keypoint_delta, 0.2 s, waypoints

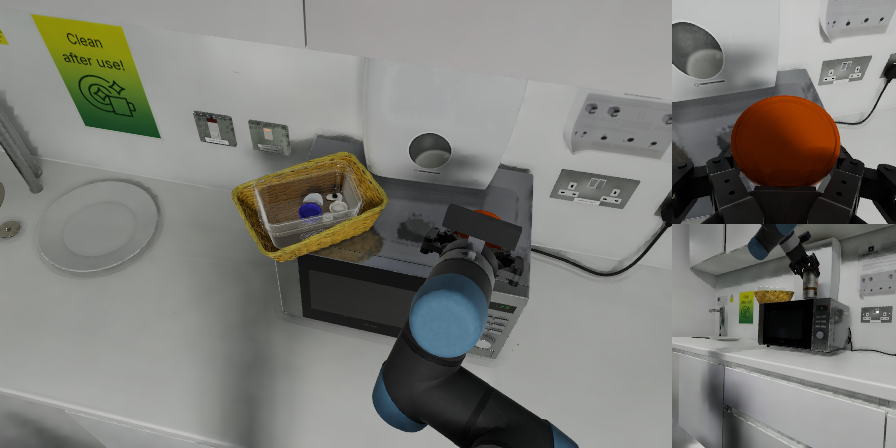R 210 662 478, 34 57 75, 91 0 -42, 68. Camera 1025, 0 79 61, 100 0 0

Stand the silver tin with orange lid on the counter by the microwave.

R500476501536502481464502515
